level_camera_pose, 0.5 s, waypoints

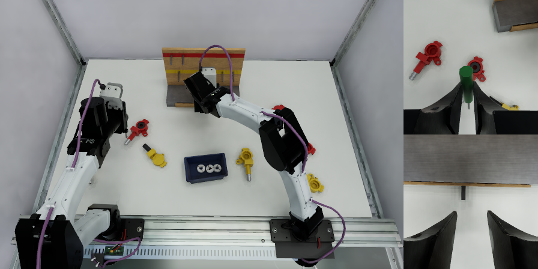R 18 858 621, 0 70 72, 100 -3 2, 41. L -259 763 506, 14 46 87, 99 1 -16, 15. Camera 938, 0 87 50, 100 0 0
R505714405500570572600497502041 L435691377514546587599501484015

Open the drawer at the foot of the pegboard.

R502715408502565576600499498040 L435691377513547587599501484000
